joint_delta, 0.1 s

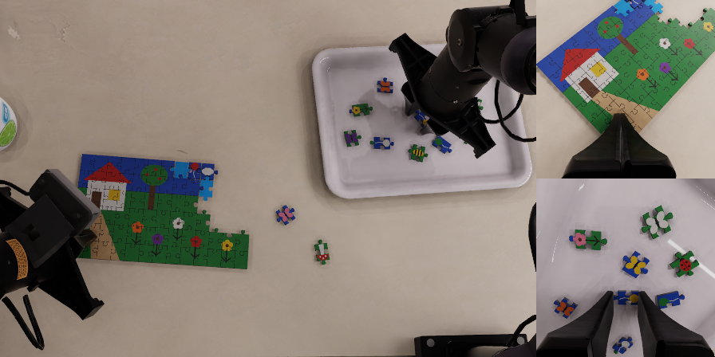R joints 9 116 -57 0 40 60, 320 -259 16, 0 0 -100, -80 -60 0, 23. L joints -50 84 -7 0 -14 0, 149 136 15, 34 -41 -85, -74 -67 3, 0. Camera -6 4 836, 28 -9 -96, 2 -100 9

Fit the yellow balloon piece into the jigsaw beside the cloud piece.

R501481492500526501494 L510501503535516472500
